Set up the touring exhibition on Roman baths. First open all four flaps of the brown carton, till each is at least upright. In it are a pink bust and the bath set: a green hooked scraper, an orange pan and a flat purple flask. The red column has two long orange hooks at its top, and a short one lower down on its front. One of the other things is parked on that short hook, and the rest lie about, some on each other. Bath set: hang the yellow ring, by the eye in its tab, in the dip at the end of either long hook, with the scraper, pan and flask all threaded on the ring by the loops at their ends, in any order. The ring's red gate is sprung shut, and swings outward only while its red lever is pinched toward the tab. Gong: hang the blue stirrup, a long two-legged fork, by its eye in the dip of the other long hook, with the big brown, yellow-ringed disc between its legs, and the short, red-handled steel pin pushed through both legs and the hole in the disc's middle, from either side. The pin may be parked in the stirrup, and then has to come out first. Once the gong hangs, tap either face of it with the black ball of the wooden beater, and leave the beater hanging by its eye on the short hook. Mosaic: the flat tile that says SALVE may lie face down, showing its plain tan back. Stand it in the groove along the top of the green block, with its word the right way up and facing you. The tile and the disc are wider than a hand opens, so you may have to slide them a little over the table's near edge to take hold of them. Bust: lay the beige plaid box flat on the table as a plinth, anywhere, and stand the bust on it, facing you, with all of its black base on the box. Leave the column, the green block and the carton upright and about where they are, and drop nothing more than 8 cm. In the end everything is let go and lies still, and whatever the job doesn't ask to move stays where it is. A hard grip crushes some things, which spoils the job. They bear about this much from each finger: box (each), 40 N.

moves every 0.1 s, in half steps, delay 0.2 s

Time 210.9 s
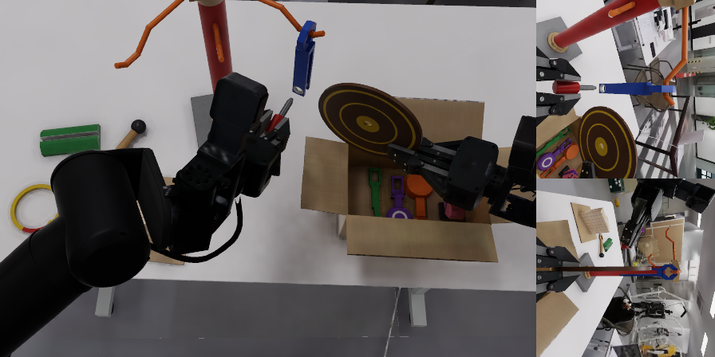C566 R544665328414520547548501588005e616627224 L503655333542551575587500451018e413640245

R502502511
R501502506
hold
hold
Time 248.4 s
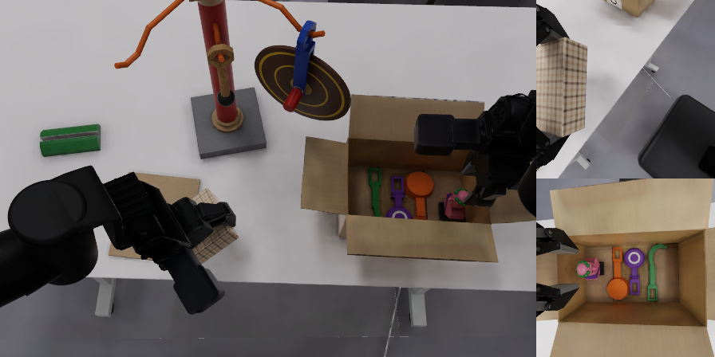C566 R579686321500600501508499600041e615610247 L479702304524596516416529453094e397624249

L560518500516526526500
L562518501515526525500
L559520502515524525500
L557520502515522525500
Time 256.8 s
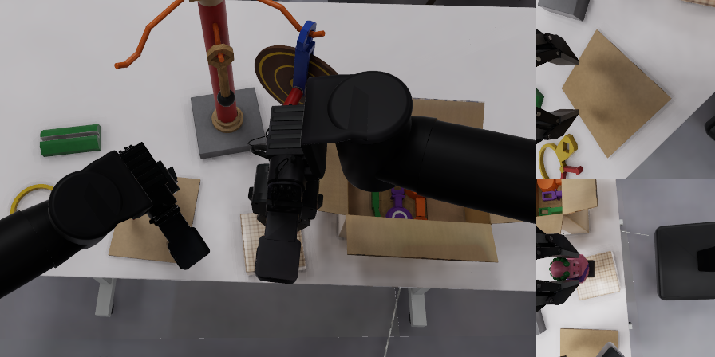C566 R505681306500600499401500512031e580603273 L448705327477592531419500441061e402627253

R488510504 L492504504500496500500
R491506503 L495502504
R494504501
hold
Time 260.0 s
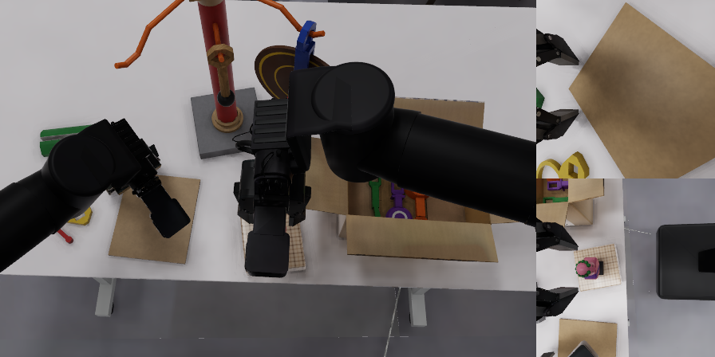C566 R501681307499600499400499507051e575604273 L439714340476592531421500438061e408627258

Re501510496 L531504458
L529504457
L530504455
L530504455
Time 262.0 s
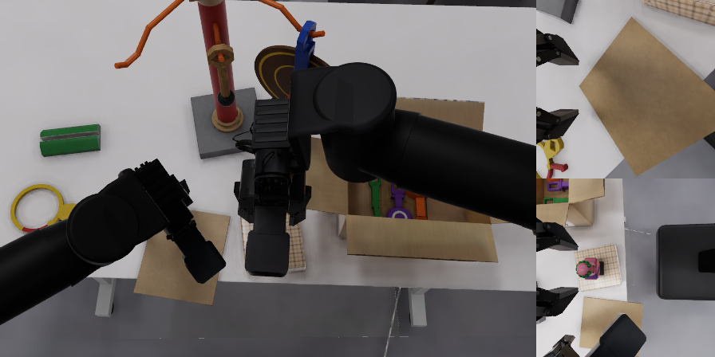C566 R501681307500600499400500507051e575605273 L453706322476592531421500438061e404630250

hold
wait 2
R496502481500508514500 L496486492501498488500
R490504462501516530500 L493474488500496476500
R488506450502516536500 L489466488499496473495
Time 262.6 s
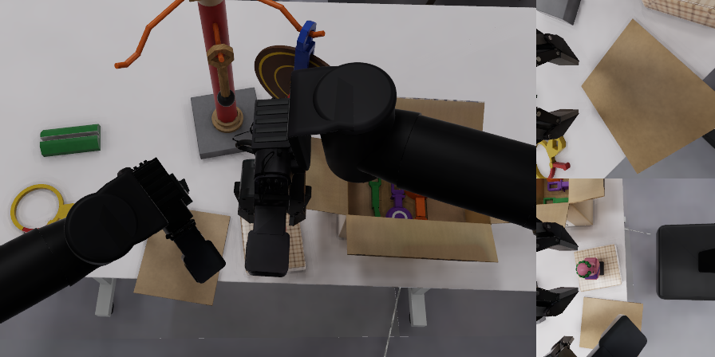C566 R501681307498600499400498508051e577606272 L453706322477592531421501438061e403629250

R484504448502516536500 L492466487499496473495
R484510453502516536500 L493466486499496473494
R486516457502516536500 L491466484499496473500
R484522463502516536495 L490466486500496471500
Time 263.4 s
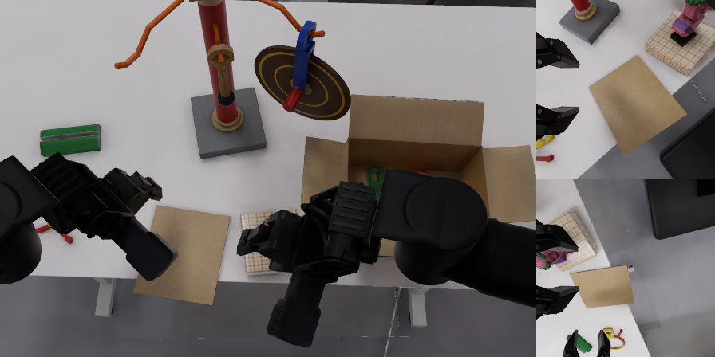C566 R495686294451586513419449529047e600620254 L450692316515594529433531433053e386616238

R480538479510518531500 L489468485499496473500
R480534472511516530500 L489468485499496473500
R478526468513516531500 L489468485496496473500
R480518465513516531495e501542435 L489468485496496473494
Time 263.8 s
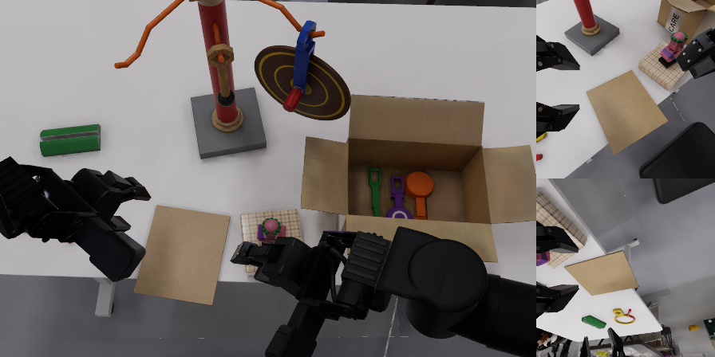C566 R490694292433568531441426532044e603629242 L449684313536588530445546430048e379605233

R479512459514516529495e496542435 L486468488499494473494
R480506462516518530494 L485470487499494473494
R479504464517516528500 L486472485498494474500
R478508465518514527500 L486472485498494474500
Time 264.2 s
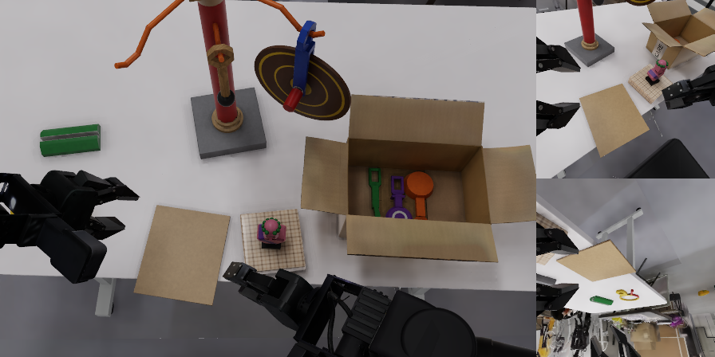C566 R487695288425549545460413528040e603636232 L448677310552580530456554428042e376596230

R480508469520514528500 L486470485498496474500
R483510476519514525500 L486476485497496476495
R486512481516512518500 L488480489497496479495
R487508487513508513500 L490486490499496484500
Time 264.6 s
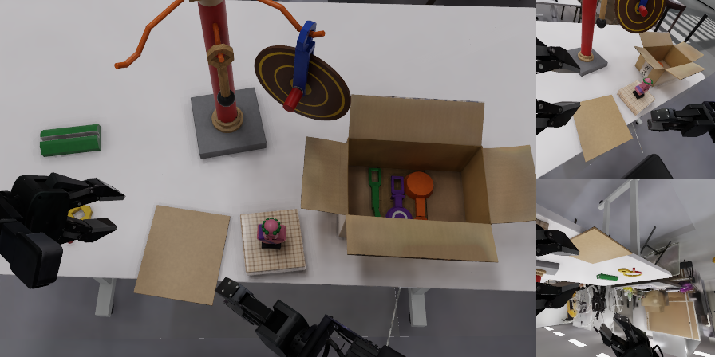C566 R483695283423525559482403517038e599642223 L446670307566569531470561427039e374589228

R492506490507504507500 L492494494500498493500
R493504493507504507495 L495494494500498493500
R492500494509506508495 L496490495500498490500
R490502493509506508500 L492490494498498489500
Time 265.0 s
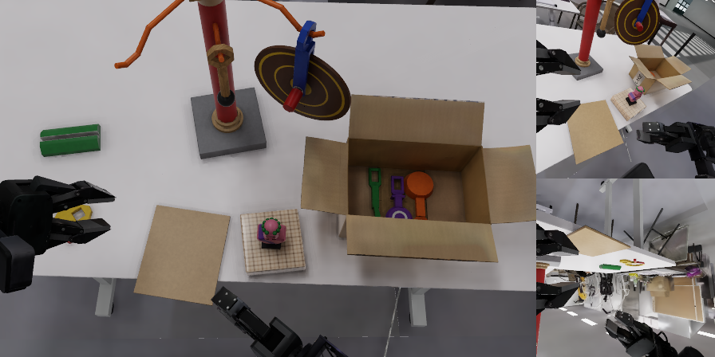C566 R482696281425511566492401508036e593647218 L445666306572561532479564426036e374587228

R492502494509506511500 L493490495498498489500
R493502495509506511500 L492490494500498490500
R495502497505504506500 L495494497499498494500
L497502498
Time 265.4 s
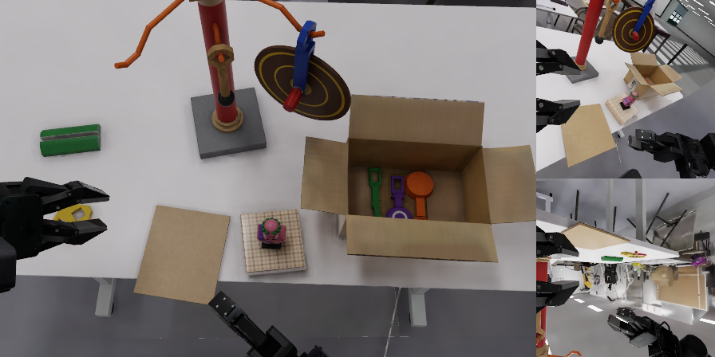C566 R480697280427502569498400502033e589649216 L445664305576556532484565426036e374586228

hold
hold
hold
hold
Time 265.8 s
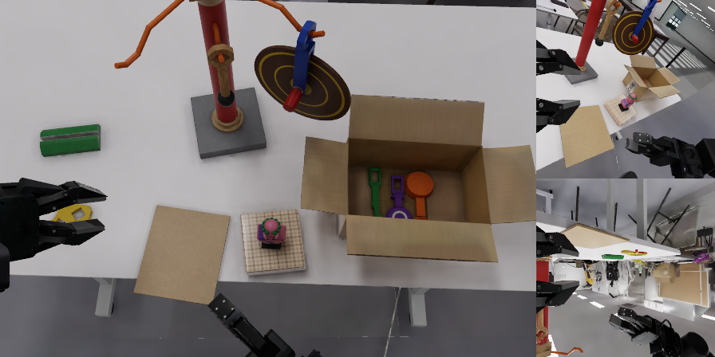C566 R480697279428500569500400500033e587650215 L444664305577555533486565425036e374586228

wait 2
R503530499
R505560496
R505564493
R498560499
R495564504
R483548518
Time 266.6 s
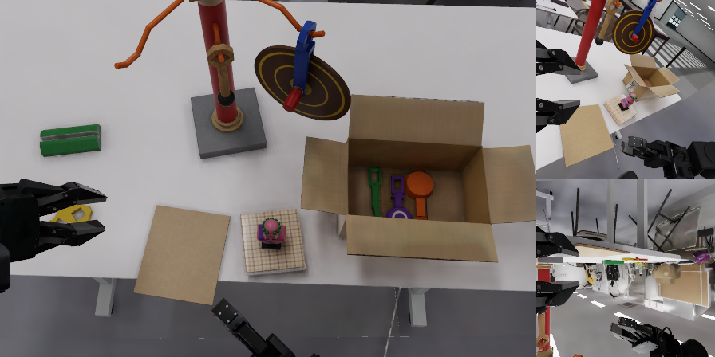C566 R480706279428499570500400500033e582651215 L444664304577555532486564425036e374586228

R471526531
R467504538
R472500534
R475500529
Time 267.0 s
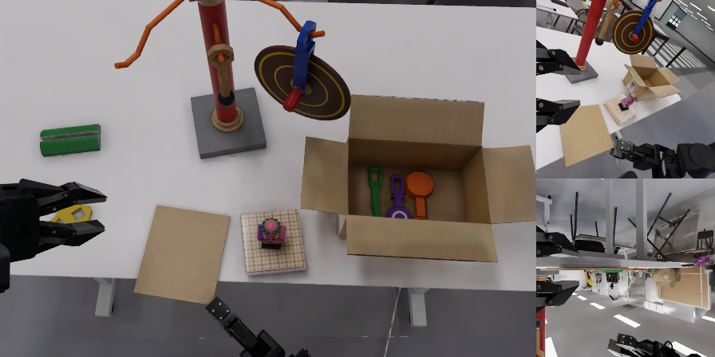C566 R476714282428500570500400500033e572653218 L444664304577555533486565425036e374586228

R474498528
R485498519502500501467
R494500508502500501467
R502502504501500498480
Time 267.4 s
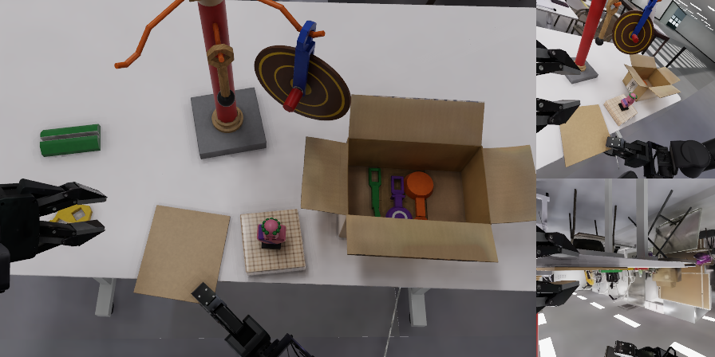C566 R471714288428499570501400500021e566653221 L444664304577555533486565425036e374586228

hold
hold
hold
R500478500
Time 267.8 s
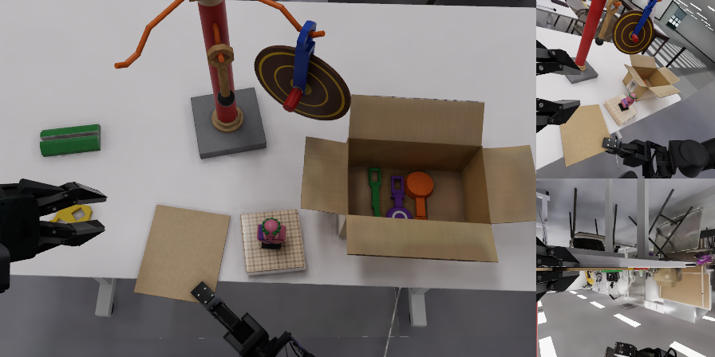C566 R471715288428499570500400499005e565653221 L444664304577555533486565425036e374586228

R498460499
R498448499
R498448499
R500468500
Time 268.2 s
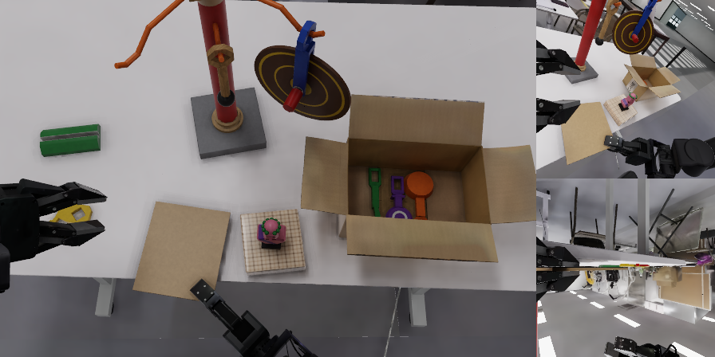C566 R471710288428500570499400500005e569653221 L444664304577555533486565425036e374586228

R500488500
hold
hold
hold
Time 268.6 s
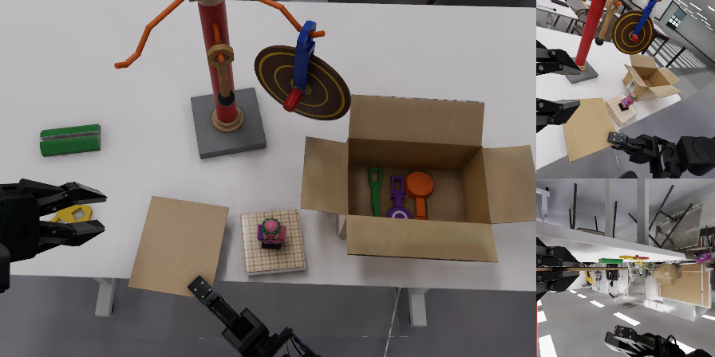C566 R471704288428499570500400499005e576651220 L444664304577555533486565425036e374586228

R519458494493500514496
R538416487485498529496
R549400485483498532496
R547400484483498532496
R537410489482496534496
R529420493481494531496
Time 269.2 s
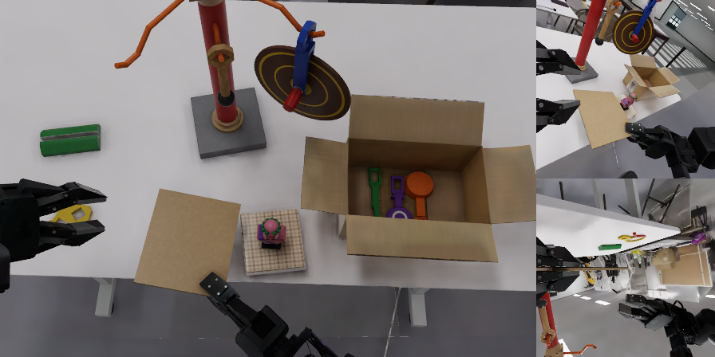C566 R478689286428493569518402509005e587649218 L444664304577555533486565425036e374586228

R520430499480494530496
R513440502478492529496
R504450508476490525496
R500456514477490523496
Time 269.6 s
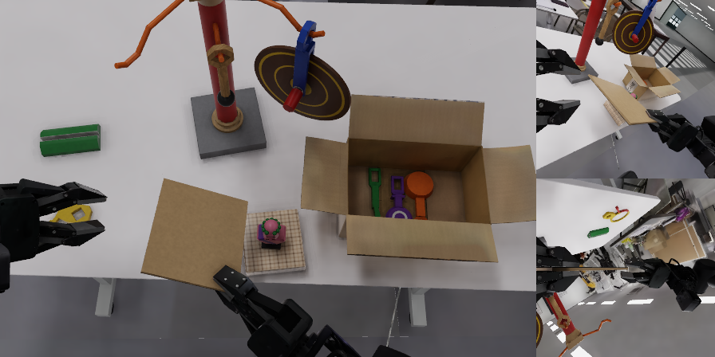C566 R483674284427487567538411525005e597645217 L444664304577555533486565425036e374586228

R494462520476490525496e499500504
R490470522474488524496e494502505
R488480528474490521496
R487486530473490518496
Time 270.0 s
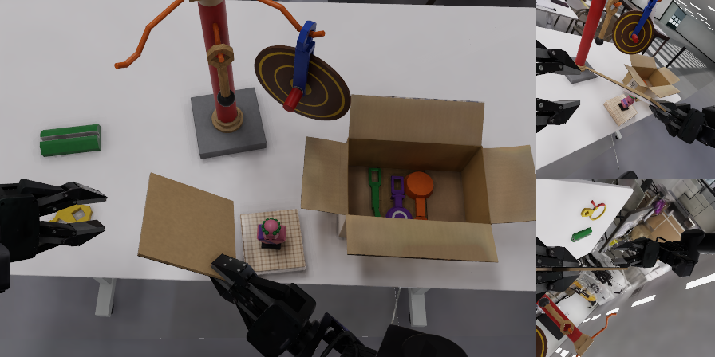C566 R482666287424487563550426545005e599643218 L444664304577555533486565425036e374586228

R484494538472490517496
R482500541470490516496
R481508543472490512496
R483510539477490509496
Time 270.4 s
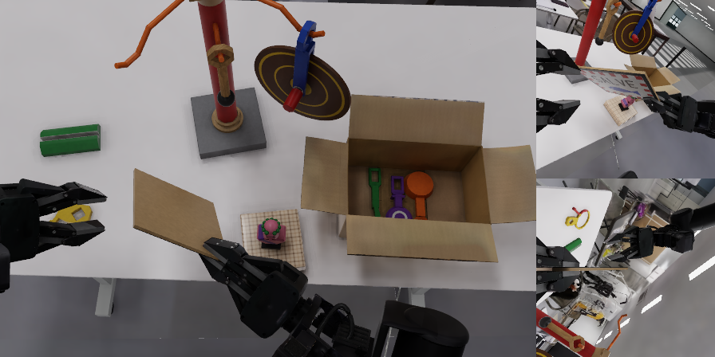C566 R479664293420491560554445564005e596644221 L444664304577555533486565425036e374586228

R485510536483494508496
R493502522491498506496
R493502514492496504496
R492504516489496505496
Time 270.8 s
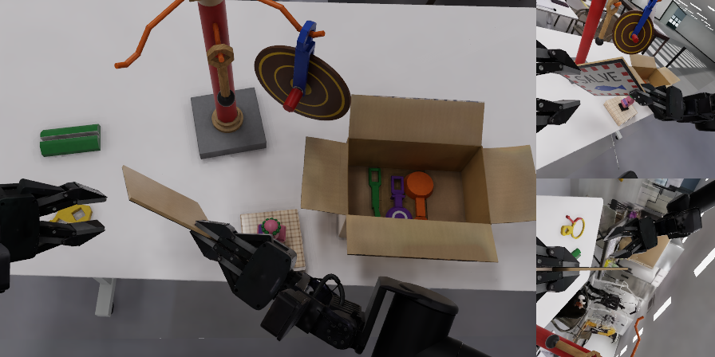C566 R476667300417495556553460575005e591645226 L444664304577555533486565425036e374586228

R494502520491498503496
R494502515491498503496
R494502515492498504496
R493504514493496503496
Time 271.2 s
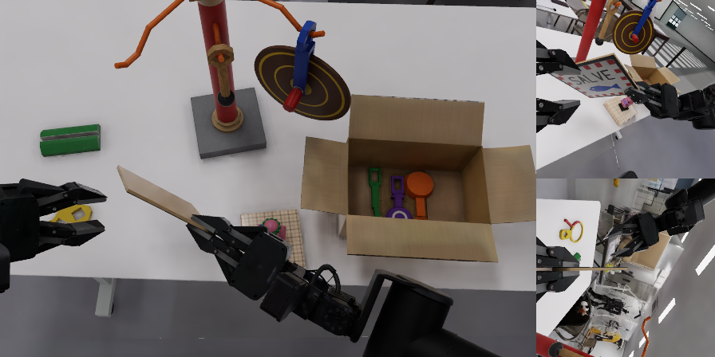C566 R474668302416497554552466578005e589645227 L444664304577555533486565425036e374586228

R494502515493496503496
R497498512
R498496506
R498498503
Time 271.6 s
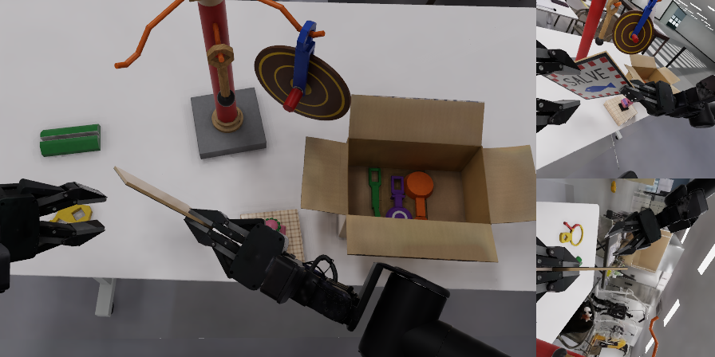C566 R473669304415498552550470581005e588645229 L444664304577555533486565425036e374586228

R501498503
R501496503
R501496503
R501496503
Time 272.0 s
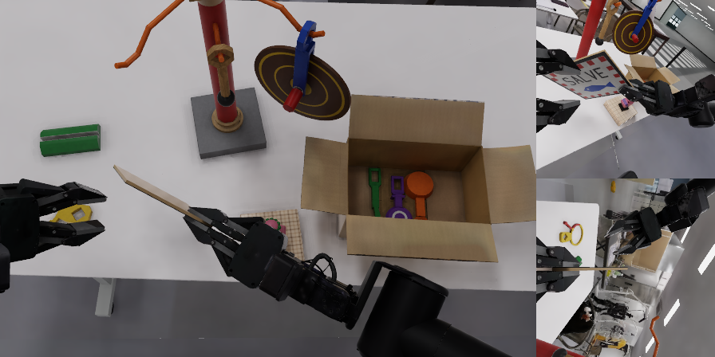C566 R473669305415498552550471581005e587646229 L444664304577555533486565425036e374586228

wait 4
L503490514490508508500
L506480526480516518500
L510464546482518519500
L511462544482520519500
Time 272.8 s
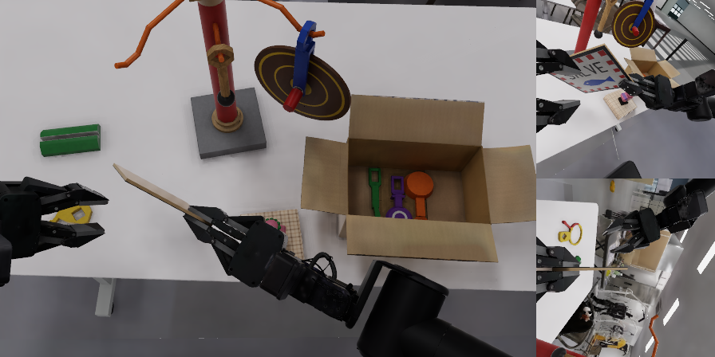C566 R473669305415498552550471581005e587646229 L444664304575561525479558421036e374588229

L513464545482518516500
L513464545482518516500
L515476539485514514500
L520484535489512512500
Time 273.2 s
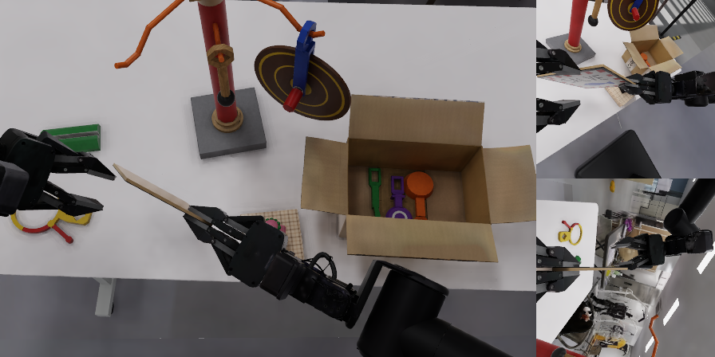C566 R473669305415498552550471581005e587646229 L446659312565576499456536418036e379601236

L524510519493508507500
L528524509
L516524499
L514520497
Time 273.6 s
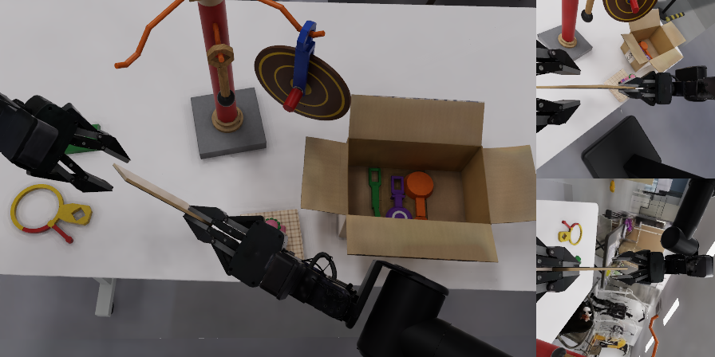C566 R473669305415498552550471581005e587646229 L450659316561579492450530419036e384609243

L516520499
L516520499
L508512498
L506510499
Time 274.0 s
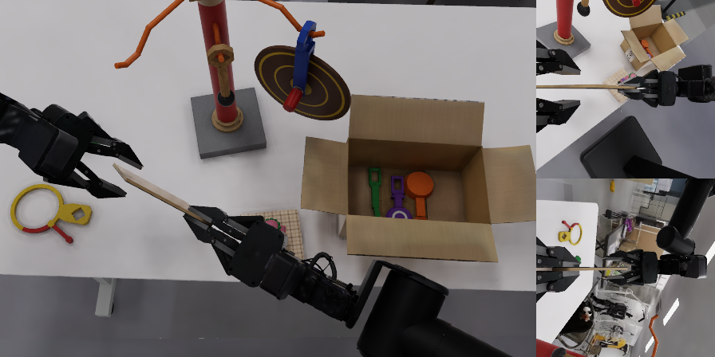C566 R473669305415498552550471581005e587646229 L453663316561579492450530419036e386611244

L507510500
L510512500
L510512500
L508514498
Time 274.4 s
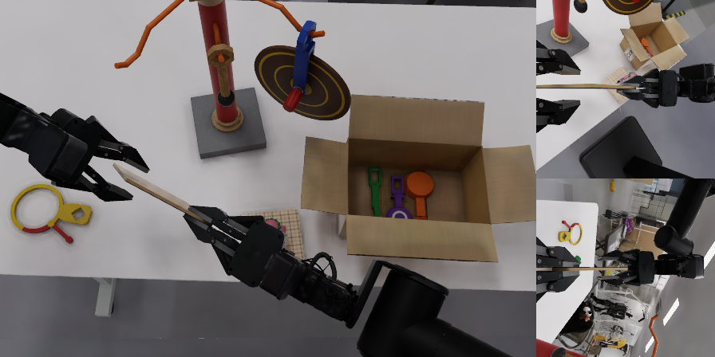C566 R473669305415498552550471581005e587646229 L455665315561579492450530419036e386612244

L506508499
L503504499500500500465
L500500500500500500465
L500500500500500500478
